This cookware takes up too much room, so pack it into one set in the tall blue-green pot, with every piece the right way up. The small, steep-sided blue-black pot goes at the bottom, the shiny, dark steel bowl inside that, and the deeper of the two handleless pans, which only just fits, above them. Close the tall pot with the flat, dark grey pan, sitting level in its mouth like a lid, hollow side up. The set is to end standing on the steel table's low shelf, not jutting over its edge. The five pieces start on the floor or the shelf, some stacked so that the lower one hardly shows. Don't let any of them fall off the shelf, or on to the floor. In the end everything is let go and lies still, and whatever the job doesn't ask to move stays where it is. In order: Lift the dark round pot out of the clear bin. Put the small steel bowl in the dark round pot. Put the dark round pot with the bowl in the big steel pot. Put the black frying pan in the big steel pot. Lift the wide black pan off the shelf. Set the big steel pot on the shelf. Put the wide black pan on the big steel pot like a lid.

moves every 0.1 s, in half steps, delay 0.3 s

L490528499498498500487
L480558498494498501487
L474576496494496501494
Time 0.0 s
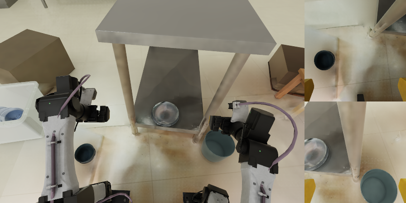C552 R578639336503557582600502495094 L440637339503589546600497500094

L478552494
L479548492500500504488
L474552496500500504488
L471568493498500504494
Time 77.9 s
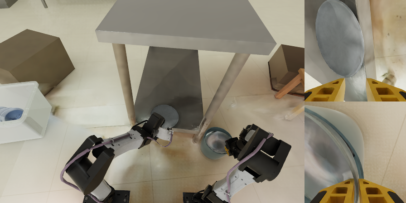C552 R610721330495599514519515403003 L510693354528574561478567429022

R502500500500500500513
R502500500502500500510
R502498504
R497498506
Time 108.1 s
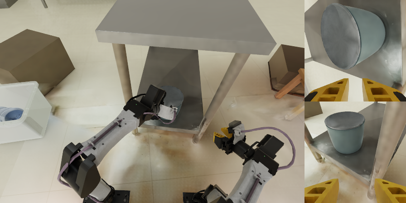C552 R574657330455535582588503547039 L511656361531573561479568430013

hold
hold
hold
hold
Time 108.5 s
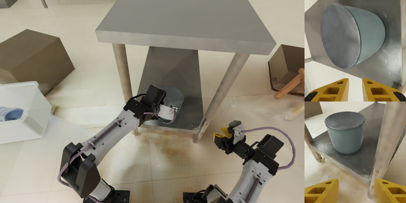C552 R574657330455535582588503547039 L511656361531573561479568430013

done
